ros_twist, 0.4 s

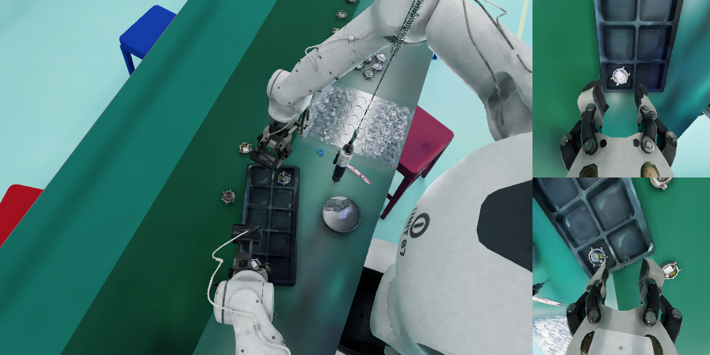R 434 -230 48, 4 41 -91, 100 -10 0, 55. L 346 71 76, 15 -39 -91, -93 -37 0, 48. Camera 258 186 962, 16 -37 -92, -91 -41 0

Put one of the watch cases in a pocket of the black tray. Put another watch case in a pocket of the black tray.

right_twist: {linear: {x: 0.087, y: -0.026, z: 0.001}, angular: {x: 0.01, y: 0.01, z: -0.72}}
right_gripper: {position: 0.056}
left_twist: {linear: {x: -0.020, y: 0.064, z: 0.077}, angular: {x: 0.01, y: 0.01, z: 0.09}}
left_gripper: {position: 0.080}
